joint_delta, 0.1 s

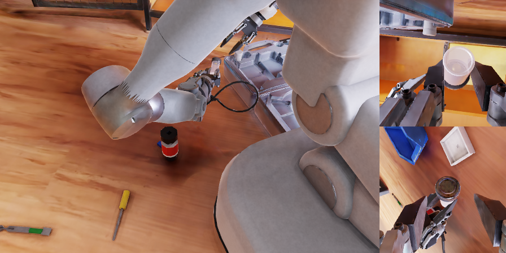R joints 11 56 -91 72 147 -34 -8, 468 -15 208, -2 73 -68, -9 -68 -73, 51. L joints 51 -48 38 -79 137 25 2, 437 46 156, 70 -65 -29, 65 75 -12, 25. Camera -350 484 867, 60 -26 -75, -40 -92 0

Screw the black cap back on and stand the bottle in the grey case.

R493511500494502507500499 L500500498499500499500475
